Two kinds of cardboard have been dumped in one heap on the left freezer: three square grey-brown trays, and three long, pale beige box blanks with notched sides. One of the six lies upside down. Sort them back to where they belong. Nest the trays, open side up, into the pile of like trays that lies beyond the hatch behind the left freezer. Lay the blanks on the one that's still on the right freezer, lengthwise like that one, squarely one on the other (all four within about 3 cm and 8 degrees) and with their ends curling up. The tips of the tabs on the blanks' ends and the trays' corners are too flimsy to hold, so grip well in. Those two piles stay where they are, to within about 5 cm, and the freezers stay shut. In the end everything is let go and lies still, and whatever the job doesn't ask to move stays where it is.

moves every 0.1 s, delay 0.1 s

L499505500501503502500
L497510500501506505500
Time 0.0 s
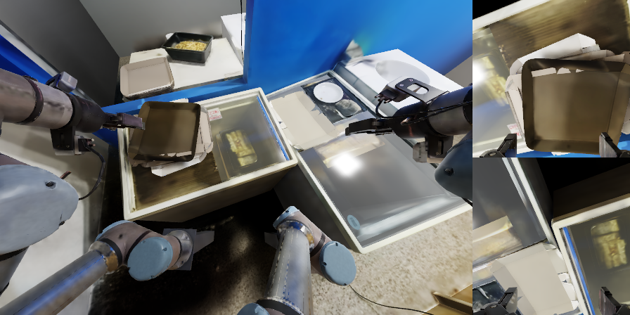C563 R595588311502588547400501504088 L413587318501587550400501502088

L495515499502509508493
L494519499502511510493
L494521499503512511493
L495519499502511510490
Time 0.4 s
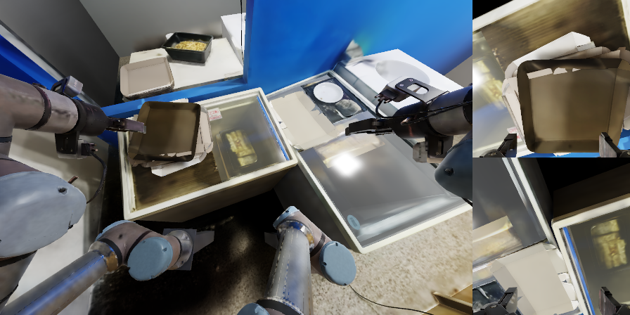C563 R595588311502588547400501504088 L412590318500586551400495508084

L494520499503511510494
L494520499503512510495
L494521499503512511495
L494520499502512510500
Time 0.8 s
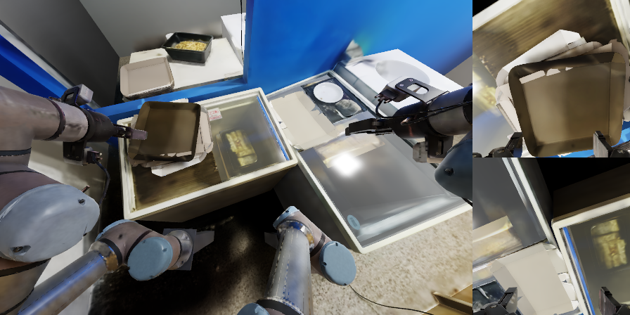C563 R595588311502588547400501504088 L410595318497585553403485518075

L494521499502512510495
L494522499502513511495
L494522499503513511495
L494521499503512510490
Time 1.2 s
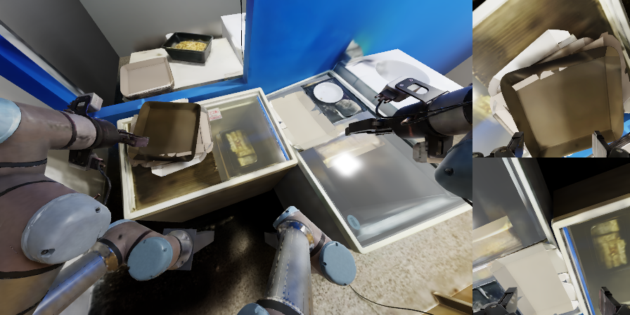C563 R595588311502588547400501504088 L409600318496583555406478526073

L494521499503512511495
L494521499503512511495
L493522499503513511495
L494521499503512510500
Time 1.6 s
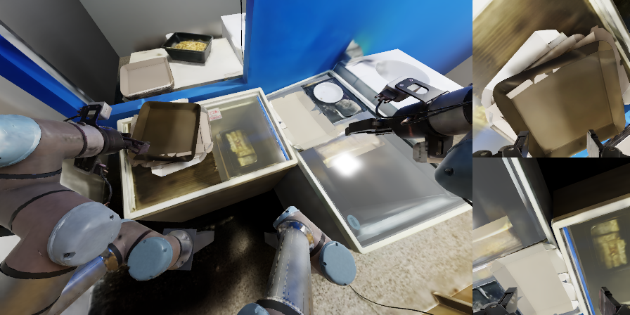C563 R595588311502588547400501504088 L408605317494582558412469535065

L494521499503512511495
L493521499503512511495
L493522499503513511495
L494521499502512511490
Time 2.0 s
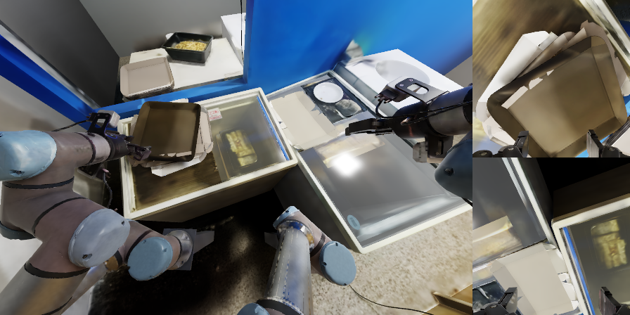C563 R595588311502588547400501504088 L406610317493579560419460543063

L494521499502512511495
L493521499502512511495
L493522499503513511500
L494521499503512510500
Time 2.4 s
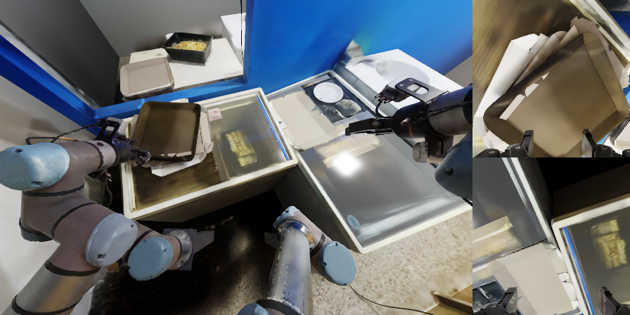C563 R595588311502588547400501504087 L405616317492577563429451551055

L494521499503512511495
L494521499503512511495
L493522499503513511495
L494520499502512510490
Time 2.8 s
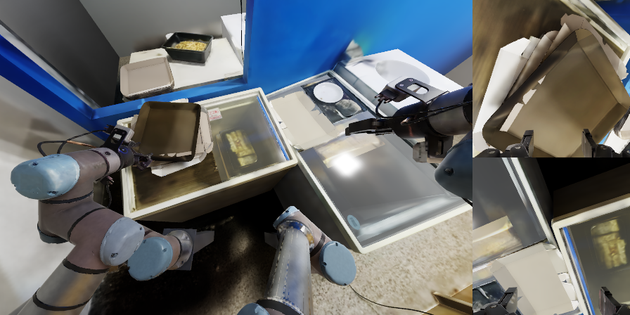C563 R595588311502588547400501504087 L403621317492575565438445556053

L493521499502512511495
L494522499502512511495
L494523499503513511495
L494521499503512510500
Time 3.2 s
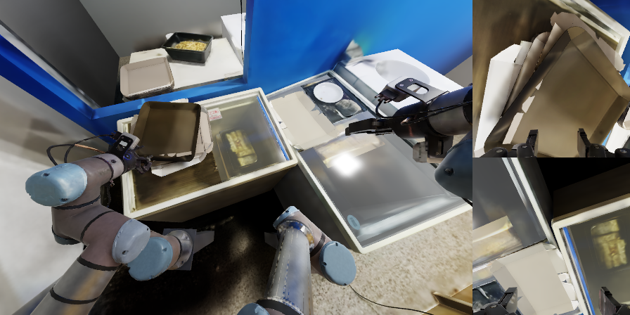C563 R595588311502588547400501504087 L402625317492573568449439560045

L494522499503512510495
L494522498503513511495
L494523498503513511495
L494521498502512511490
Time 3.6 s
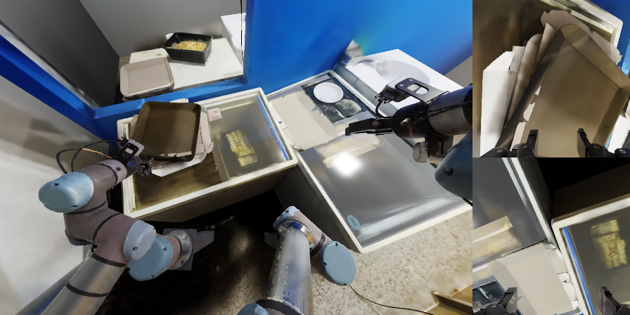C563 R595588311502588547400501504087 L400631316493571570461433563043

L494521499502512511495
L494521499502512511495
L494522499502512511495
L494521499502512510500
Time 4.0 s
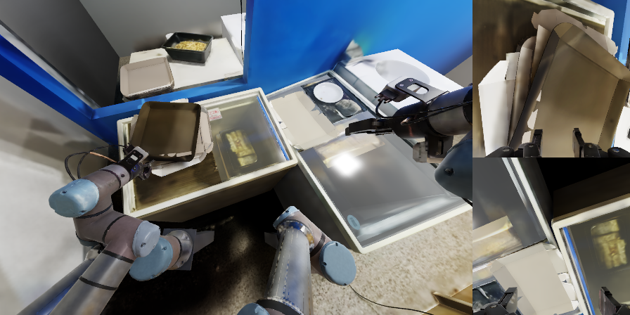C563 R595588311502588547400501504087 L399636316494569573474429565035

L496516499502509508500
L496515499502508507500
L496514500502507506500
L496514500501507505500
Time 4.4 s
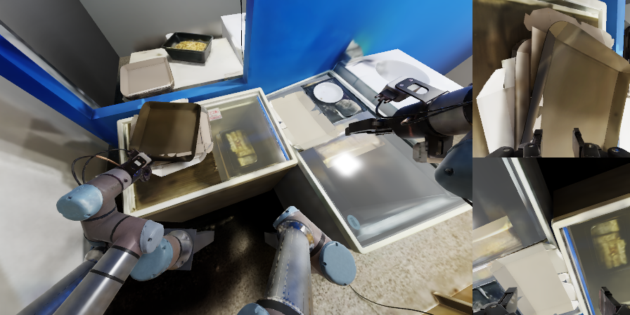C563 R595588311502588547400501504087 L397640316495567574485426566035

L496514500501506505500
L496513500501506505500
L496512500501505505500
L497511500501505504500
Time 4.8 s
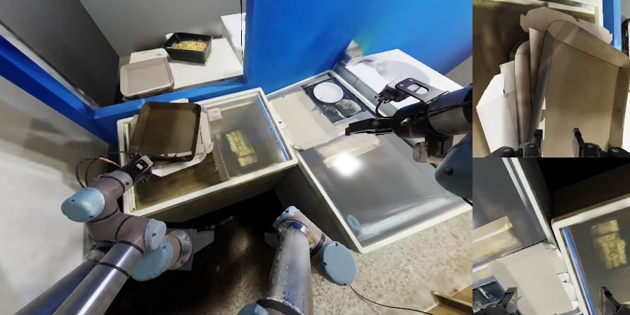C563 R595588311502588547400501504087 L397643316496566575492425565035

L497510500501504504500
L497509500501504503500
L498507500501503503500
L498507500501503502495
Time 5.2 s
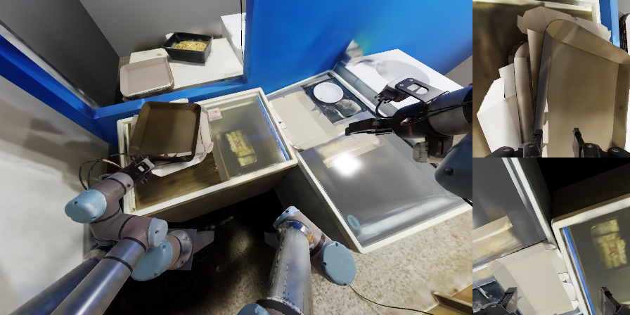C563 R595588311502588547400501504087 L396646316497565576497424565035

L499506500500503502495
L499506500500502502495
L499506500
L499505500500502502500
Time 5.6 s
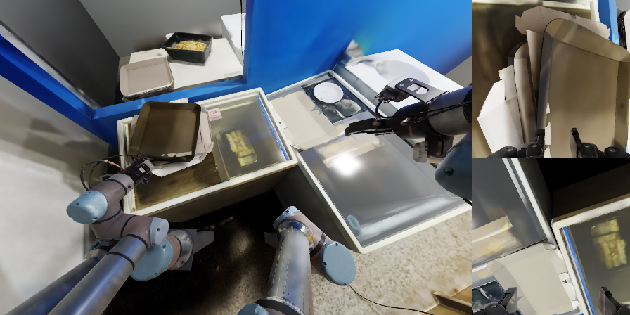C563 R595588311502588547400501504087 L395647316497565576500424565030

L498505500
L498504500
L498504501500502501500
L499504501
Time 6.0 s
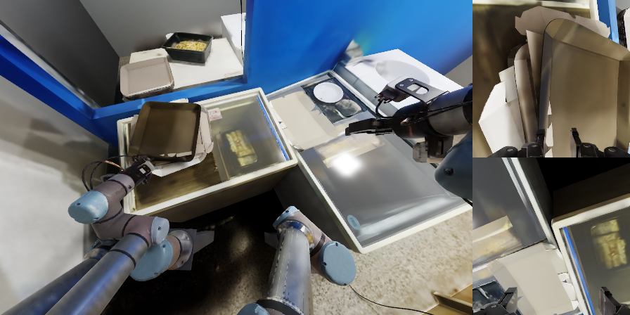C563 R595588311502588547400501504087 L395648316497564576501424564030

L499504501501502501500
L499504500
L499504500
L499504500500502501500
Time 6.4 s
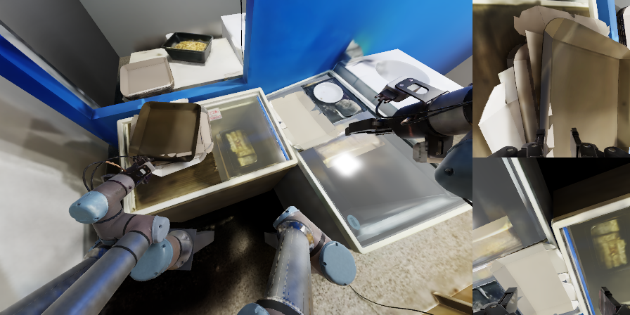C563 R595588311502588547400501504087 L395649316498564577503423564030

L499504500
L499504500500501502500
L499503500
L500502500
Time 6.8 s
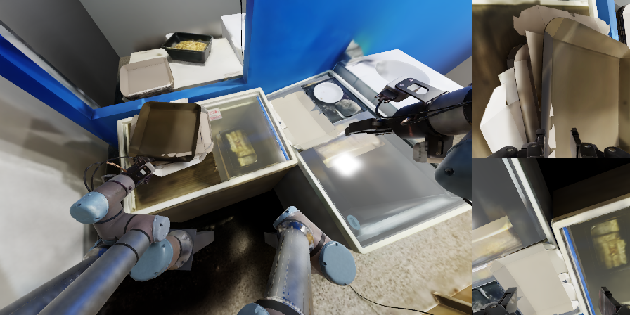C563 R595588311502588547400501504087 L394650316498564577504423564030

hold
hold
hold
hold
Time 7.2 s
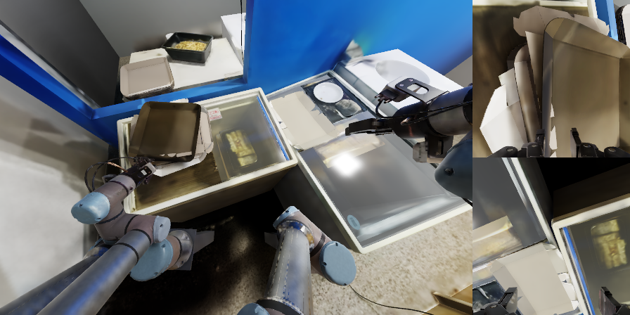C563 R595588311502588547400501504087 L394650316498564577505423564030

hold
L500505503502501499500
L500510507503501499500
L499515509505501499500
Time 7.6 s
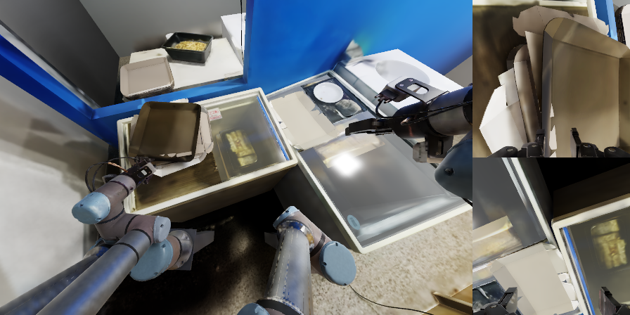C563 R595588311502588547400501504087 L394651317498563577505423563030

L499518511506501500500
L499519512506501500500
L499519512506501500500
L500520512507501500500
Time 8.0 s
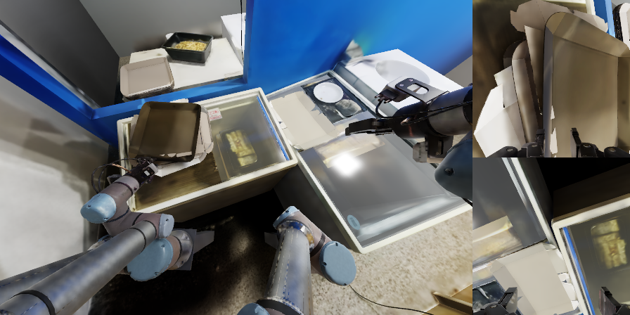C563 R595588311502588547400501504087 L394655319499560580505420560030

L500520512507501500500
L500520512507501500500
L499519511506501500500
L499515509505501500500
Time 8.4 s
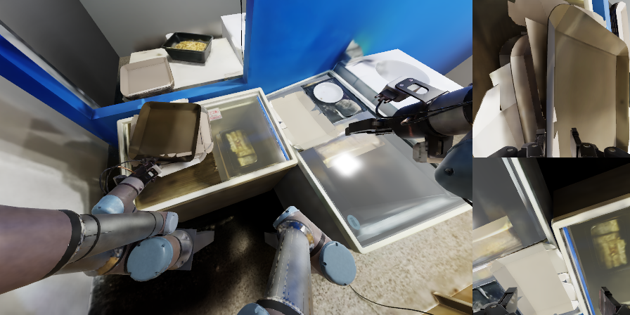C563 R595588311502588547400501504087 L394659322499555583506417555030

L499512510503501500500
L500509511
L500507512
L500506513
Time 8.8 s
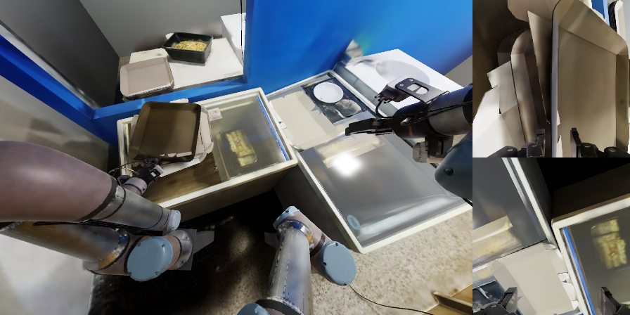C563 R595588311502588547400501504087 L394662325500553585506415553030

L500505513
L500505512
L500505511
L500505510
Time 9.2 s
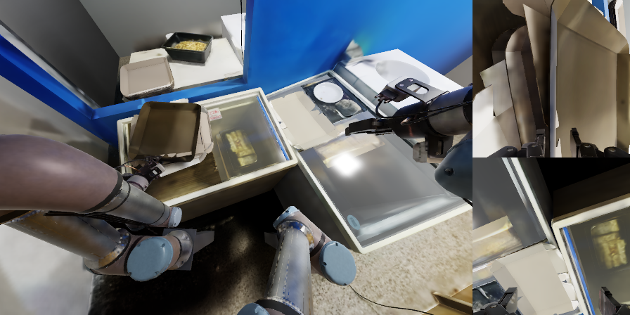C563 R595588311502588547400501504087 L394664328500552585506415552030

L500504508
L500502508501500500488
L500501507502500500488
L500500507503500500488
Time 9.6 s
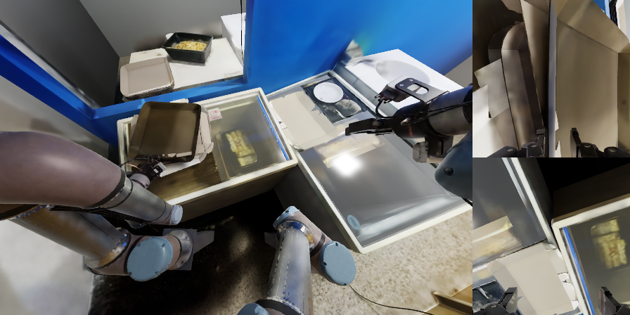C563 R595588311502588547400501504087 L394665330500552585506415552030

L499500507504500500490
L499500506504500500500
L499500506504500500500
L500499505503500500500
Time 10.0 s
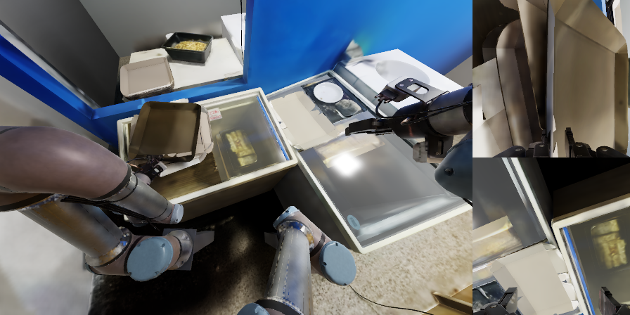C563 R595588311502588547400501504087 L394665331500550587506413550018

L500499505503501500500
L500499505
L500499505503501500500
L500500505
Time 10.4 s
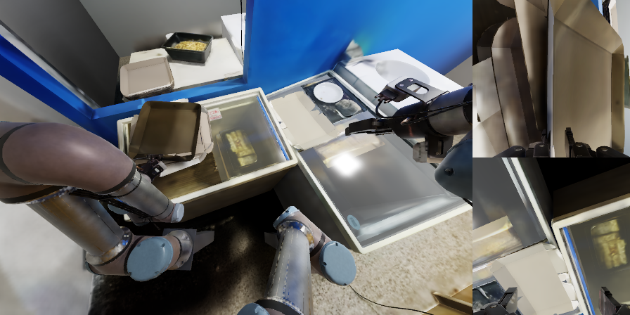C563 R595588311502588547400501504087 L394664332500548588506412548018

L500500505503500500500
L500500505
L500500504
L500500504502500500482
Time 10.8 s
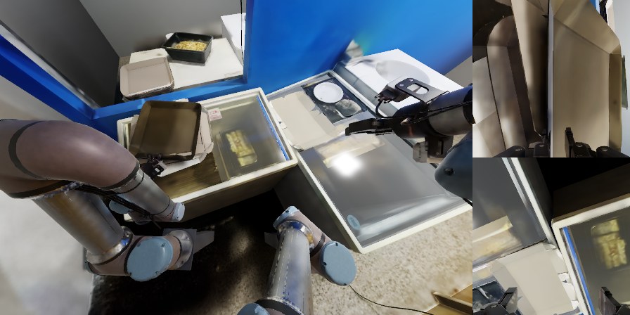C563 R595588311502588547400501504087 L394664334501546589506411545018

L500500504501500500482
L500500503501500500482
L500500502
hold
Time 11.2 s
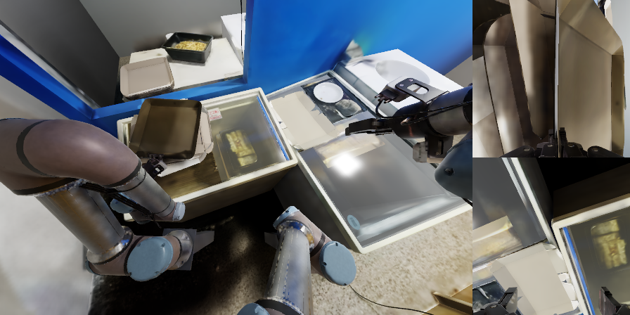C563 R595588311502588547400501504087 L394664334500545589506411545004

hold
hold
L500490500
L500480500502500499497
L498462503502497499497
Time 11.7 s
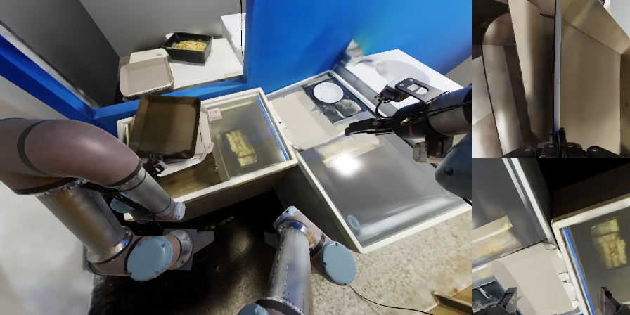C563 R595588311502588547400501504087 L395664335500544590506411544003

L496447506502495498497
L492440515499490497497
L488436524496485497497
L487444527494484497497
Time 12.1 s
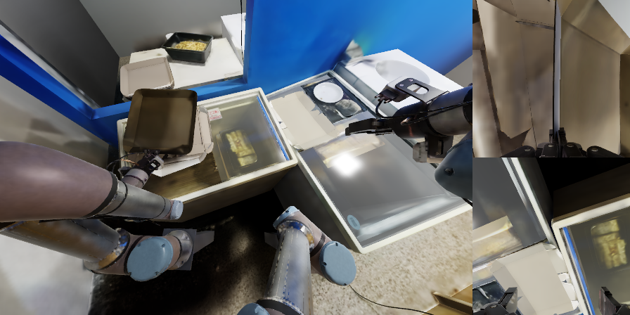C563 R595588311502588547400501504087 L394653336497544590503410544003

L487452527494485497497
L491466519495489498497
L494478512497493498497
L497488506498496499497
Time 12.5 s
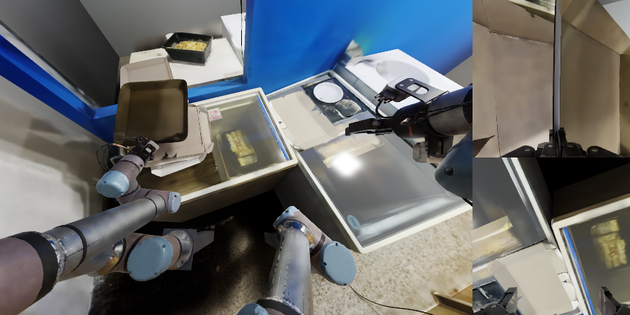C563 R595588311502588547400501504087 L391641343488548587495412548003

L498494502
L499497501
hold
hold
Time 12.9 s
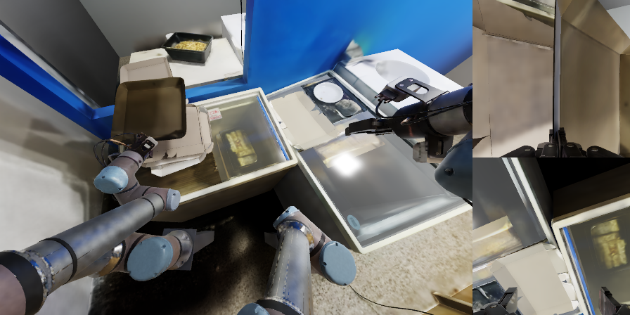C563 R595588311502588547400501504087 L390639344486549586493413549003

hold
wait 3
L500500502
L500499508
L499497519
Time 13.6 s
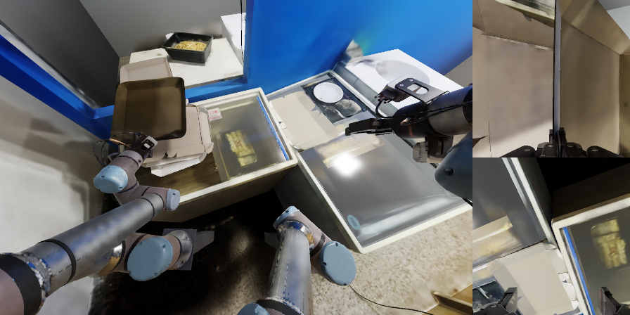C563 R595588311502588547400501504087 L390639344486549586493413549003

L498495532499499500497
L496493546
L494491560498497500497
L492490573497497499497
